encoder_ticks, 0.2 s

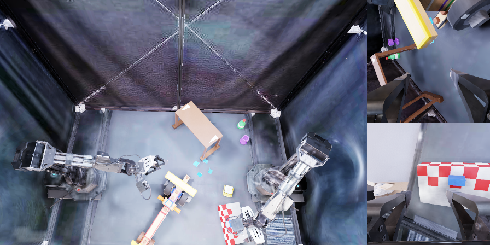R joints 54 -22 53 -2 34 45, -235 -298 95, -33 27 -91, 93 24 -27, 58. L joints 3 -18 48 48 10 32, 48 75 166, 16 -78 -61, -19 58 -79, 58. Camera -228 6 1245, 42 -3 -91, 1 -100 3
2666,1793,2647,2020,2436,2564,58,2077,1849,2595,2596,2163,2418,58

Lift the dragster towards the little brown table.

2690,1820,2631,1850,2544,2702,58,1966,1852,2470,2457,2446,2627,57
